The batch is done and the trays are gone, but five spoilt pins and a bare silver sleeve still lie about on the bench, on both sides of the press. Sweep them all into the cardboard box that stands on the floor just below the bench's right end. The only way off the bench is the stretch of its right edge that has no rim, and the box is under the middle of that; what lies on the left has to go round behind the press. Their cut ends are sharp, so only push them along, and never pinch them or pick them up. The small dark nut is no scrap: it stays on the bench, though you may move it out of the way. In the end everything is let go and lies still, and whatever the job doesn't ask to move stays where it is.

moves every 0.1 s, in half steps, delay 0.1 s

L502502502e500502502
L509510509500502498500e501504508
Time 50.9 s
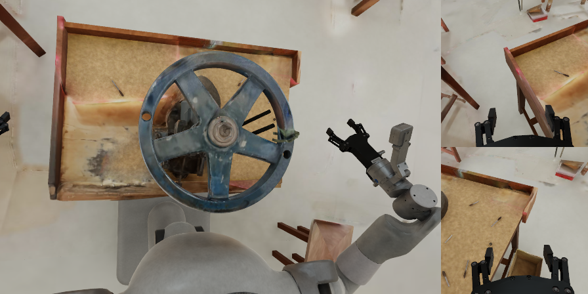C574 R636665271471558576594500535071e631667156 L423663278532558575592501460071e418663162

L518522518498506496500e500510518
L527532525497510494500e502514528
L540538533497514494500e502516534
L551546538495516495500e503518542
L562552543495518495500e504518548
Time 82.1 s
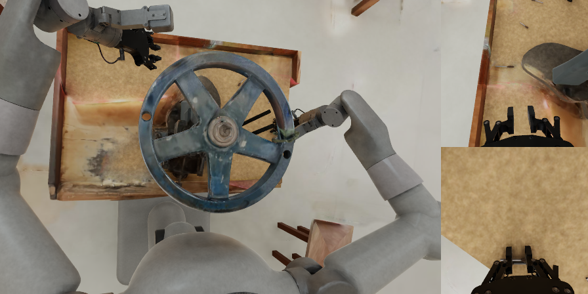C574 R610716269475596484445500584018e647614212 L508676318565575506509500400020e434637243

R513502504495534509500
R515502506495532509500
R515502506495532509500
R515500504497534510500
R516500502497534510500
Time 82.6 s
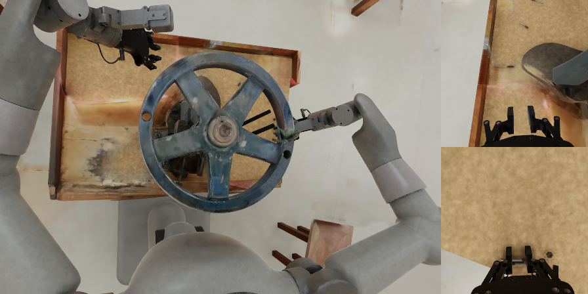C574 R613715271464593489472500596018e649616208 L508676318565575506509500400020e434637243

R518502502497534510500
R516502502499534510500
R524502499499526508500
R528502496499516504500
R532502498500514502500
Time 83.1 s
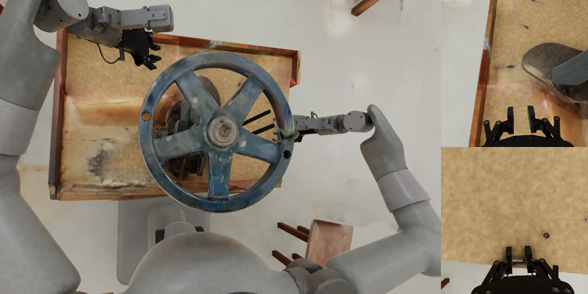C574 R617715272455589499498500600018e651617202 L508676318565575506509500400020e434637243

R532500498501516504500
R520500497500510502500
R518502498
R522502497
R526502497
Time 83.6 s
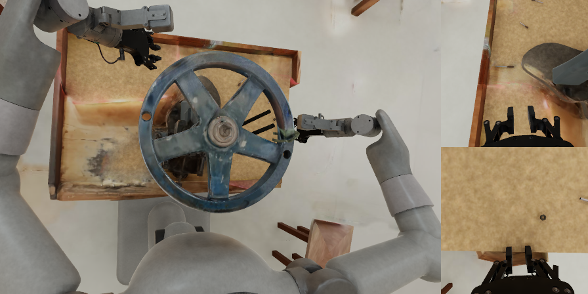C574 R623715272453588503505500600018e652617199 L508676318565575506509500400020e434637243

R520464496
R514426496
R507442507
R503480508
hold
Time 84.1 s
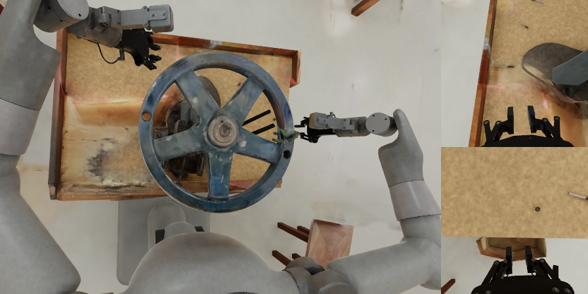C574 R626706272454589503505500600018e653617195 L508676318565575506509500400020e434637243

hold
hold
hold
hold
hold
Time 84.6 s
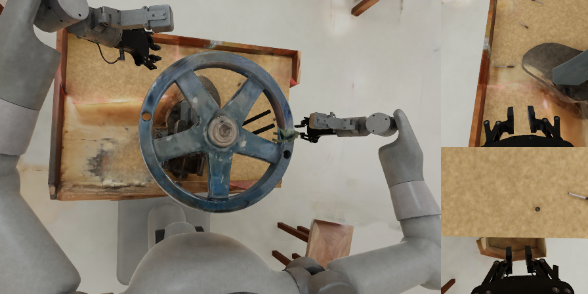C574 R626706272453588503505500600018e653617196 L508676318565575506509500400020e434637243

hold
R499500506e499500506
R491498527500502500500e495498525
R479498553500502498500e486496550
R464500579502502498500e477496573
R444500600502502498500e465498593
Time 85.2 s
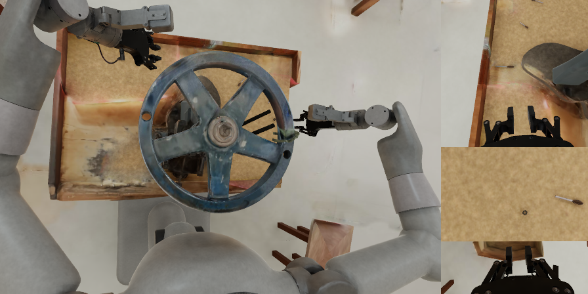C574 R624705279454589504508500600018e651616203 L508676318565575506509500400020e434637243

R422504613502502498500e453504605
R394508620504502501500e437512611
R368514618503500506500e423520611
R346518608501500508500e411528608
R328520594501502510500e403534595
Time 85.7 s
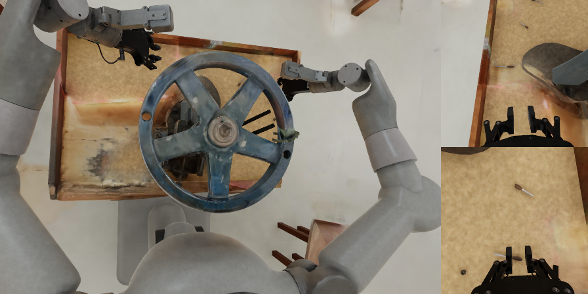C574 R600706309452588509512497599018e637619227 L508676318565575506509500400020e434637243

R322522575500500512500e401538581
R324522557498500512500e400540567
R336522539498502512500e408536552
R358520522498502512500e422532536
R393516512497500508500e439526524
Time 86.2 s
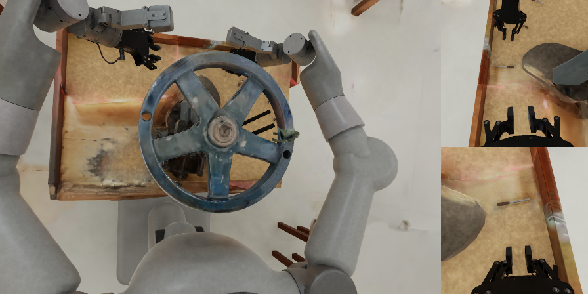C574 R558709326443582510515499599018e614627245 L508676318565575506509500400020e434637243

R434510504497500506500e461516513
R472504500e484506504
R494504499
R498504500
R498504500
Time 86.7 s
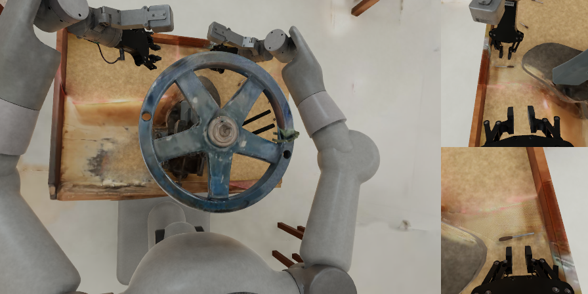C574 R547711327440580509516501599018e606630248 L508676318565575506509500400020e434637243

R496502499
R496502497
R498502496
hold
hold
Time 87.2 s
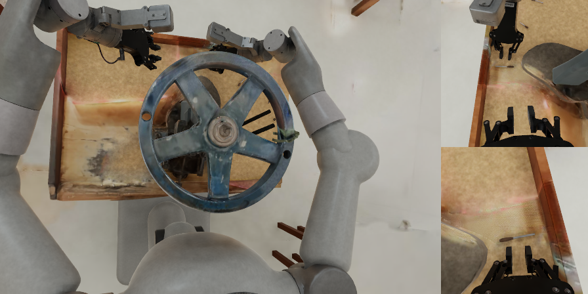C574 R547711327440580509515501599018e606630248 L508676318565575506509500400020e434637243

hold
R488502502
R476504501
R468504500
R468504500
R468504500
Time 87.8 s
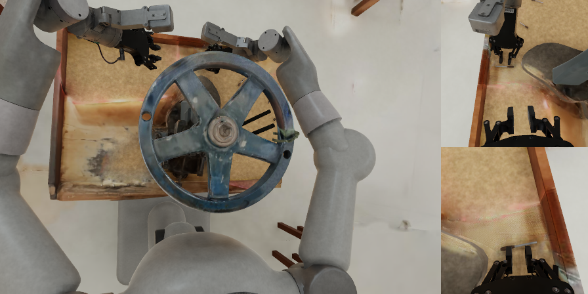C574 R543712327441580509516501599018e604630249 L508676318565575506509500400020e434637243

R468504500
R480502501
R484506500
R482512504
R486512502
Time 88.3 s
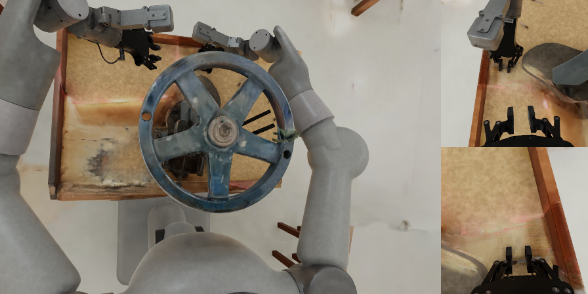C574 R537714327441580509516501599018e601631249 L508676318565575506509500400020e434637243

R496508499
R512502497500502500500
R524500497500504500500
R532500496500506500500
R534500498
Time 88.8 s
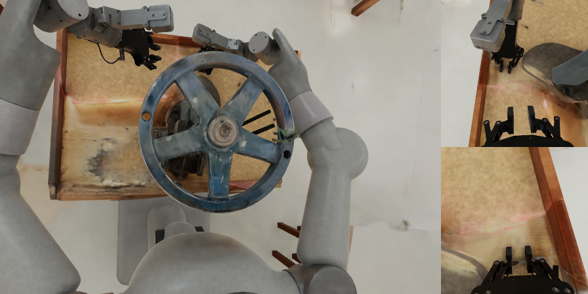C574 R539715327440580510517501598018e602632249 L508676318565575506509500400020e434637243

R534500496500504498500
R532500498502506498500
R534500496502506498500
R536500495500506500500
R534500496500508500500
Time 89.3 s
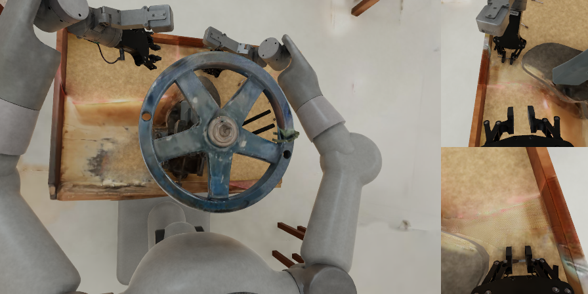C574 R546715326441580513522500598018e610631247 L508676318565575506509500400020e434637243

R532500496500508498500
R531500494500508498500
R531500494500508500500
R533500492500506500500
R533500494500506498500
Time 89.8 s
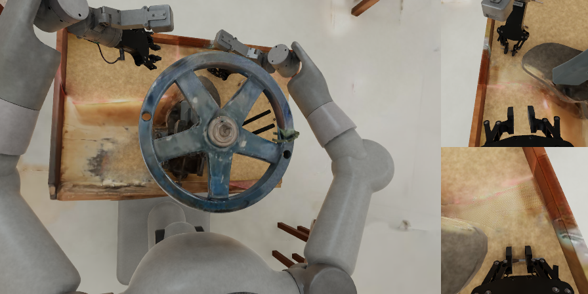C574 R553715324442580517529500596018e617629243 L508676318565575506509500400020e434637243

R533500494500506498500
R531500492500506500500
R531500492
R531500492500506498500
R531502492500506498500
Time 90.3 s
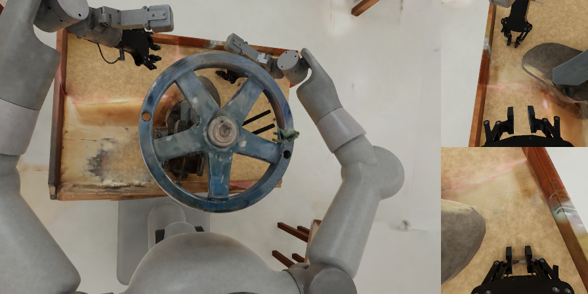C574 R560715322443580520533501594018e623628240 L508676318565575506509500400020e434637243

R533500490500506498500
R531500492
R531500490500506498500
R531502490500508498500
R533502488500506498500
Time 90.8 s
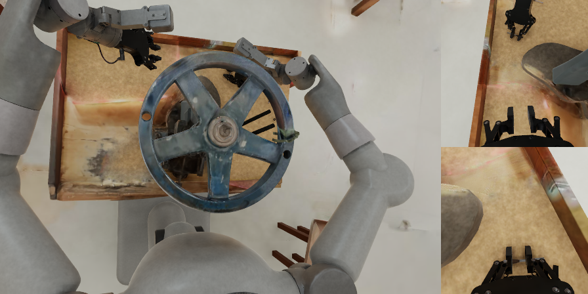C574 R567715320445580523538500592018e628627236 L508676318565575506509500400020e434637243

R533502488498506496500
R531502490498506496500
R531500490
R531502488499502496500
R530502486
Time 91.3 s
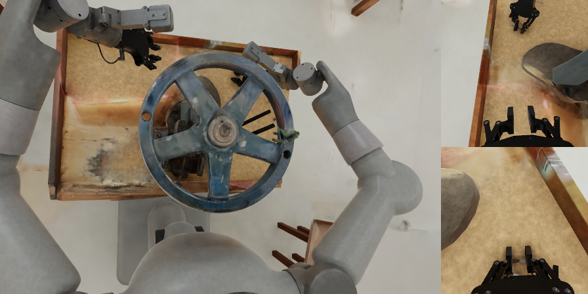C574 R574715317447581524542501591018e632626232 L508676318565575506509500400020e434637243

R530502486
R533502488499500496500
R532502486
R530502486498500496500
R529502486
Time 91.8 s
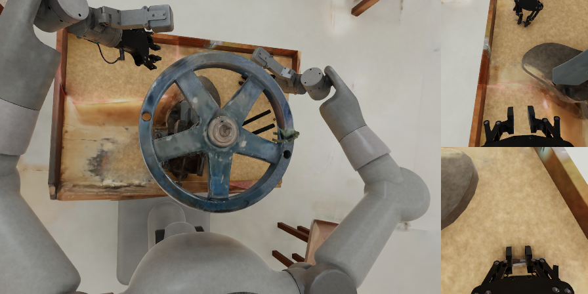C574 R581715314449582524543500591018e636625229 L508676318565575506509500400020e434637243

R529502488498500496500
R531502488
R533502488499500496500
R532502486
R530502486498500496500
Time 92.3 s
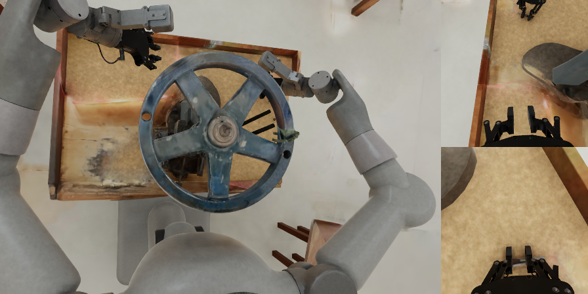C574 R588715312450584523543500590018e638624226 L508676318565575506509500400020e434637243

R530502486
R533502488499500496500
R531502488
R529502486498506496500
R530502486498510496500
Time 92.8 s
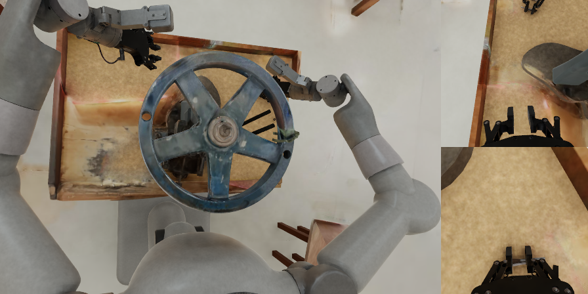C574 R594715309452585523543500590018e641623223 L508676318565575506509500400020e434637243

R530502486498510496500
R530502486498510496500
R530502486499512496500
R530502484500514498500
R530502482498514498500
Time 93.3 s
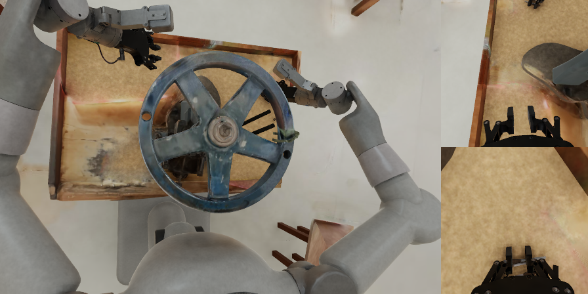C574 R601715306457586527552500585018e644622217 L508676318565575506509500400020e434637243

R528502484498514498500
R528502482498516496500
R528502480498516496500
R528502480498518498500
R526502481498518498500
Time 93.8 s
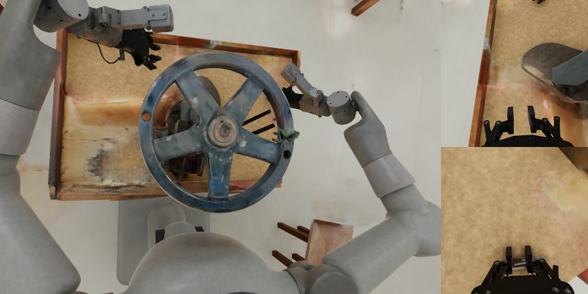C574 R607715302462587531564500577018e648621211 L508676318565575506509500400020e434637243

R526502479498500498500
R523502477498482498500
R526502481500480498500
R524502485500474498500
R525502487498468496500
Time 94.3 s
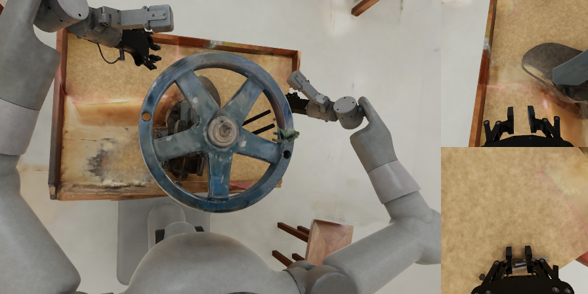C574 R612715297460588527557500582018e649620208 L508676318565575506509500400020e434637243

R519502492499470496500
R515502494500472498500
R515502494500474498500
R514502496500474498500
R520502496500478500500
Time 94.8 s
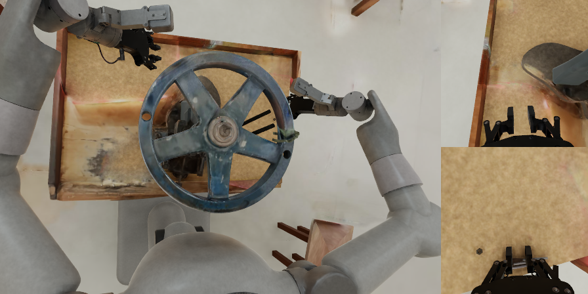C574 R617715294455588515532500595018e648620212 L508676318565575506509500400020e434637243

R526502497500484500500
R530502494498486498500
R528502494500486498500
R528502496500492498500
R528502494
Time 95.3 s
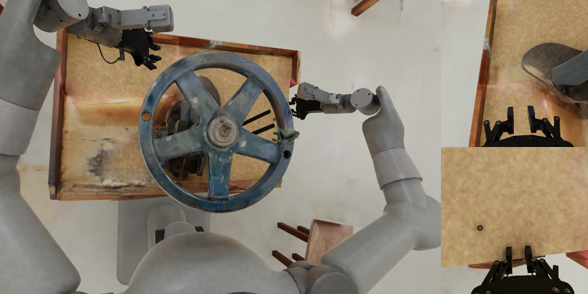C574 R623715293454588509519500598018e646621215 L508676318565575506509500400020e434637243

R524502497
R522502495
R516462496
R512424498
R507438509
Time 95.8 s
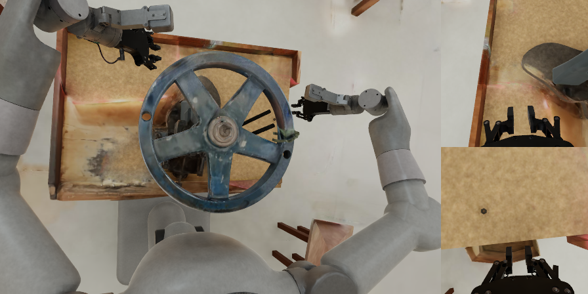C574 R628711291454589507518502598018e646620214 L508676318565575506509500400020e434637243

R503476508e502484498
hold
R499494504
R497494504
R496498502
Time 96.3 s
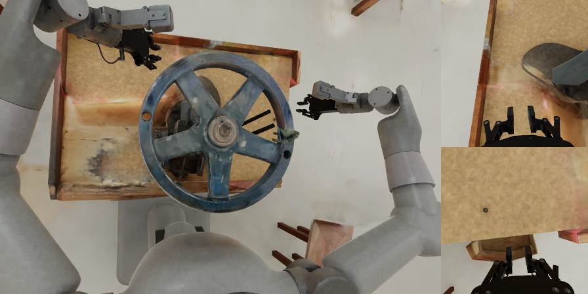C574 R629706292454589508518501598018e647617213 L508676318565575506509500400020e434637243

hold
hold
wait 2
R528468500500508502540 L487468494500500500540
R556438499501516504540 L476438489500500500540
R575422503503524506539 L470420490502500500538
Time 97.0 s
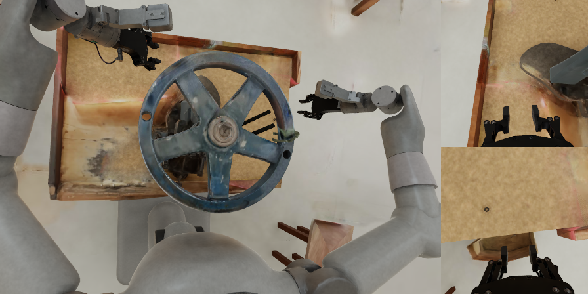C574 R632702292454588509521501598040e647616212 L507672317565576505509499400042e432635242

R573422503505524505520 L470422490502500500519e468432490
R573422503504524503509 L466424490502498502508
R573420501502522504500 L466426490
R543450503502514504500 L481456492e487448490
R519476506 L490486501e496474497
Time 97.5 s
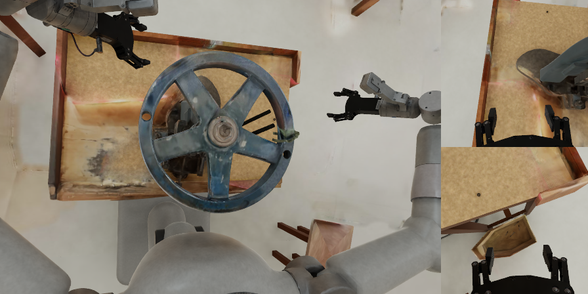C574 R649685291452586519539502592070e650612206 L500653313566575506509500400070e426621239

R500494502
hold
hold
hold
hold
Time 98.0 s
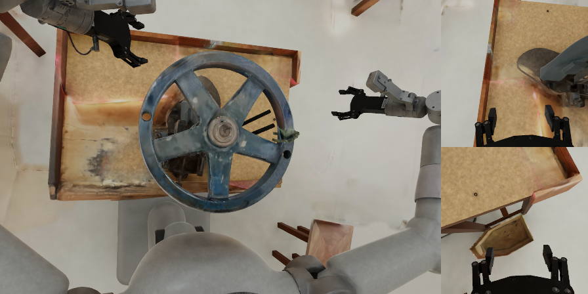C574 R650683292453586520540501592070e649610206 L499652314566575506510500400070e425619239

hold
hold
hold
hold
hold
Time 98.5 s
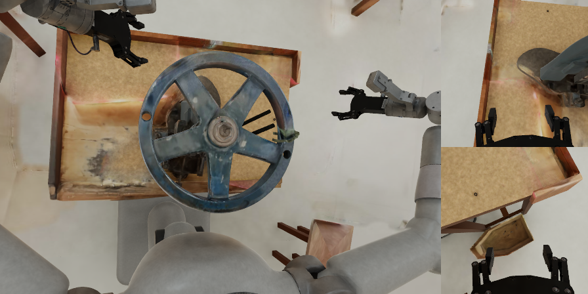C574 R650683292453586520540501592070e649610206 L499652314565575506510500400070e425618239

hold
hold
hold
hold
hold
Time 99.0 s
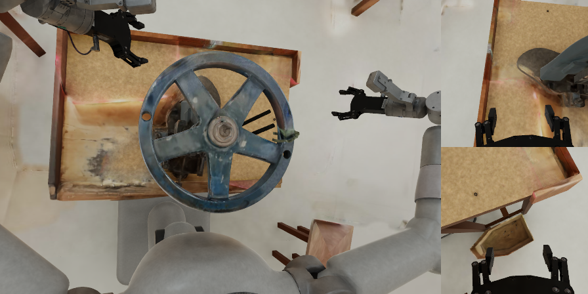C574 R650683292453586520540501592070e649610206 L499652314565575506510500400070e425618239

done
